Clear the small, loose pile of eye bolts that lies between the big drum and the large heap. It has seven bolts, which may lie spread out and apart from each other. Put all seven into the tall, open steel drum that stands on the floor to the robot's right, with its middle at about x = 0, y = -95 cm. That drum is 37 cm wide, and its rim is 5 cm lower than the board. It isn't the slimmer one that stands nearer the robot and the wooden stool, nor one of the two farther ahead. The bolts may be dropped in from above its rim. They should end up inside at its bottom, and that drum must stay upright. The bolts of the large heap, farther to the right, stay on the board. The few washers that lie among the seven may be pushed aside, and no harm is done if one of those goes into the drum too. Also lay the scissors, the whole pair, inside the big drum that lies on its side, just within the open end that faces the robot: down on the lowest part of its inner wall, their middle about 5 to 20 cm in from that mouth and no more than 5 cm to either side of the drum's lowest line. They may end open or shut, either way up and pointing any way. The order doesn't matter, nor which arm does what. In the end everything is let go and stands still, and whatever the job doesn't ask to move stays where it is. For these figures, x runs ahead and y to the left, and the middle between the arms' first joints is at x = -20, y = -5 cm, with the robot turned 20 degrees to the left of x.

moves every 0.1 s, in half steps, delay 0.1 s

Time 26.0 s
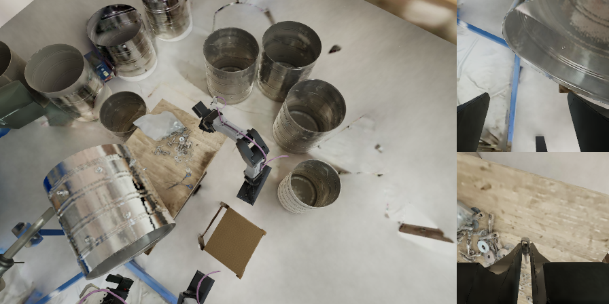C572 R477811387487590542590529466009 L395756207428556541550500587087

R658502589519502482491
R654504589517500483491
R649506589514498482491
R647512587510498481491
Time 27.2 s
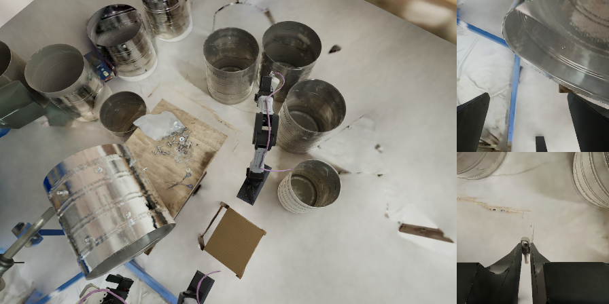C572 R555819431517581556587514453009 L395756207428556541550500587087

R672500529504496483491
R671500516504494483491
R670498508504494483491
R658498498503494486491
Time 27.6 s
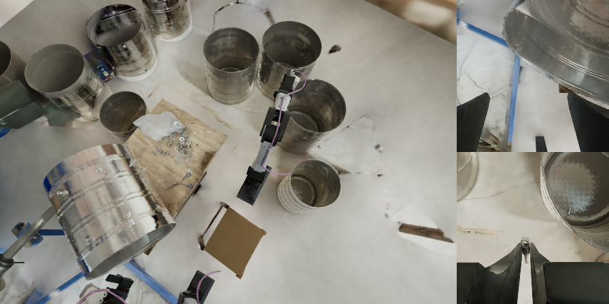C572 R585822434525579555586508449009 L395756207428556541550500587087

R643496493503494486491
R620494489504494488491
R601494489503492490491
R580492491503492490491
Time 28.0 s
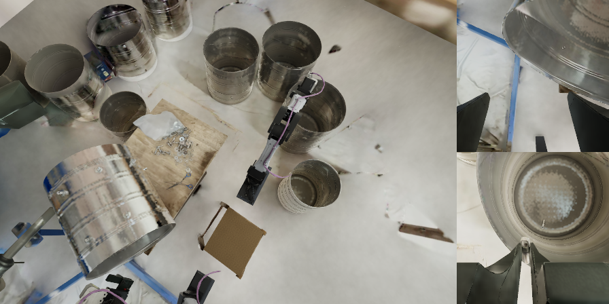C572 R608823432532578554585503447009 L395756207428556541550500587087

R565492492502492493491
R547492495502494495491
R539492496503494497491
R530492495503494497514
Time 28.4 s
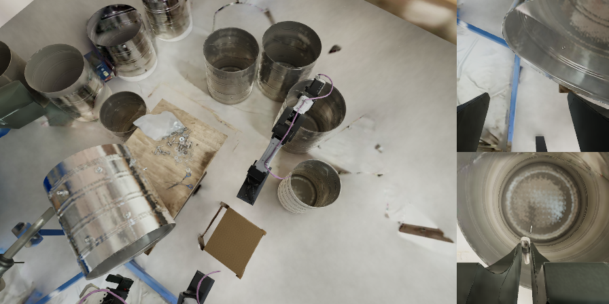C572 R618824430534577554585500447009 L395756207428556541550500587087

R528492496501494497509
R523492498501496497507
R515492501
R511494500
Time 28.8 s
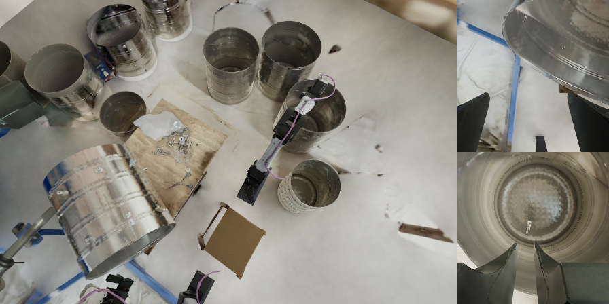C572 R621824430534577554585499447018 L395756207428556541550500587087

R511494500
R511494500
R511492500
R511492500
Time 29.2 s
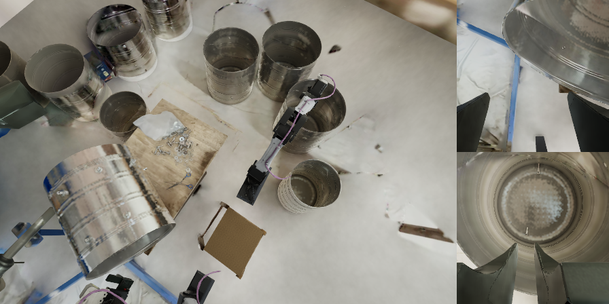C572 R621824430534577554585499447018 L395756207428556541550500587087

R508494499
R506496498
R506496498
R506496498
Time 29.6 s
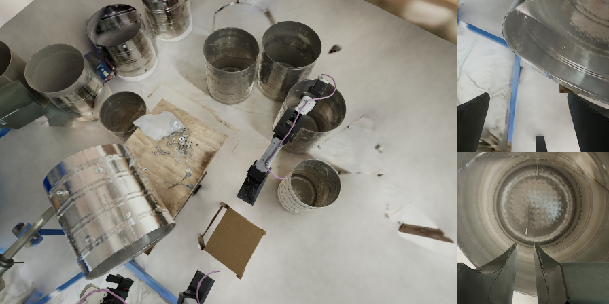C572 R621823430534576555585499448018 L395756207428556541550500587087

R506496498
R506496498
R506496498
R504496499
R503496501
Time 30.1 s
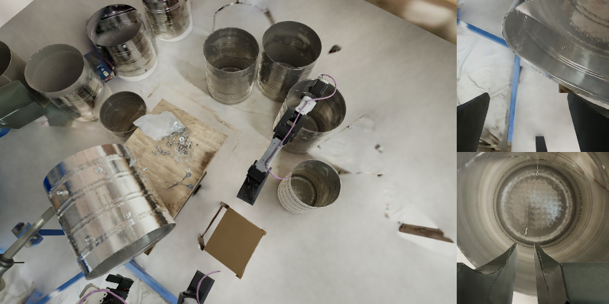C572 R622823430534576555585499448018 L395756207428556541550500587087

R503496501
R503496501
R503496501
R503496501
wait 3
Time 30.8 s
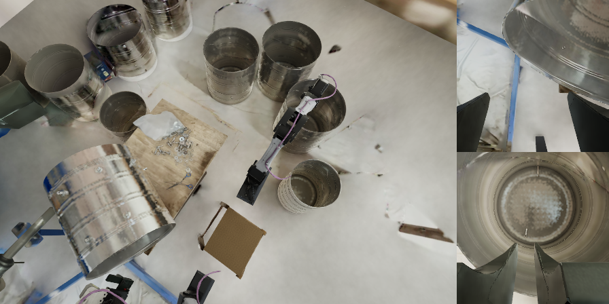C572 R622823430534576555586499448018 L395756207428556541550500587087

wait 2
R481498507500498500500
R460494513501494502500
R429490523501492502500
R402486529499488503500
R367478532499486503500
R353458530501486502500
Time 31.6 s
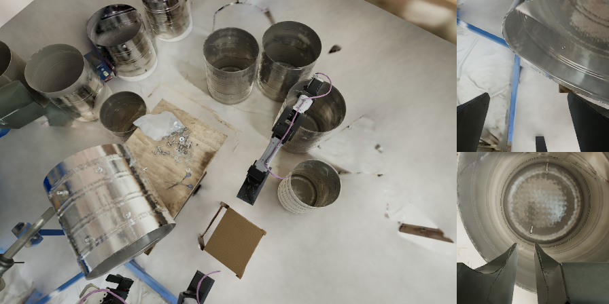C572 R613825433529578556589500454018 L395756207428556541550500587087

R340440525504488500500
R334436519504488499500
R327442506502488499500
R325448496501488502500
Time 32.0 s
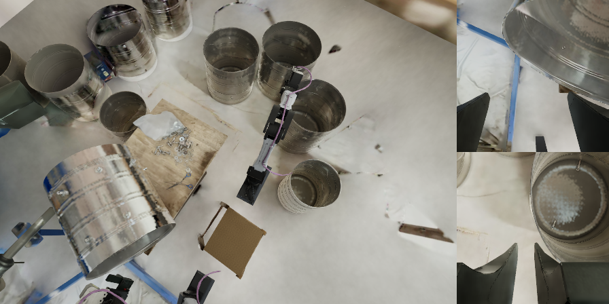C572 R586820439520579558594501466018 L395756207428556541550500587087

R328452480501488502500
R330452471501488502500
R334450458500488500500
R336450451502488499500
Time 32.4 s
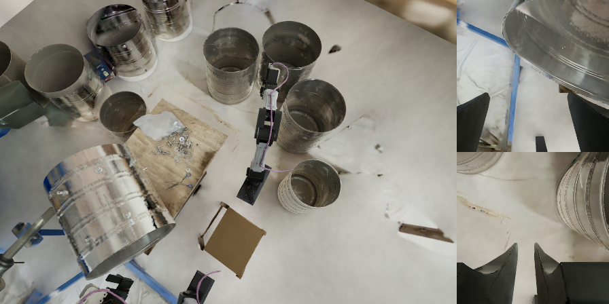C572 R556815438511581558598502479018 L395756207428556541550500587087

R339454444502488499500
R343458436501488502500
R346462428500486500500
R349466423500486500500
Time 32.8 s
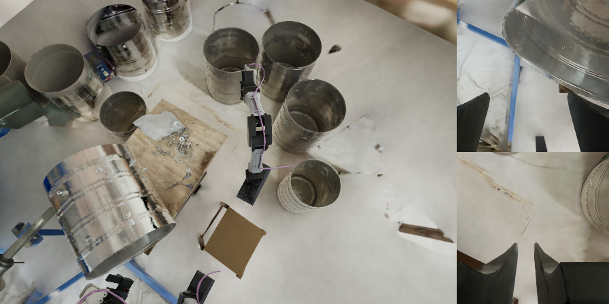C572 R527810430503582557600502493018 L395756207428556541550500587087

R351468418500484500500
R355472416501484502500
R357476411503484501500
R361480410503484501500
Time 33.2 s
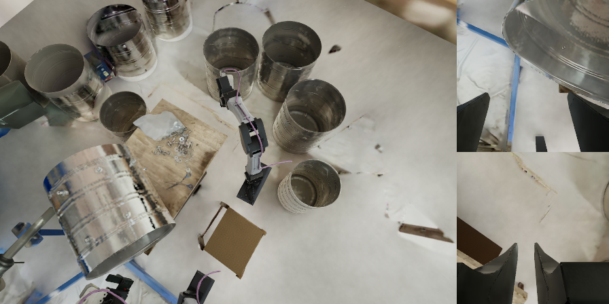C572 R499807419493584555600502509018 L395756207428556541550500587087

R362484407502482499500
R364484408502482499500
R360484414504480500500
R356490420505480502500
